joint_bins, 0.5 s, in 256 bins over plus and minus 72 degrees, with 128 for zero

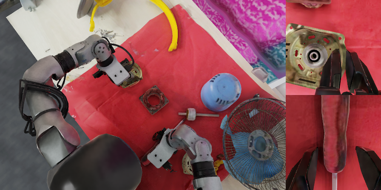R joints -71 -30 65 16 -19 -45 77, 197 -17 20, -28 16 -95, -6 98 18, 47. L joints -35 77 -34 14 -20 -8 -76, 228 221 40, -5 -53 -85, -100 6 3, 7. Camera 123 -13 949, 15 16 -98, 74 -67 0

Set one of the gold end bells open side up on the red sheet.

123 126 136 128 130 130 121 143 128 124 127 133 130 125 129 0
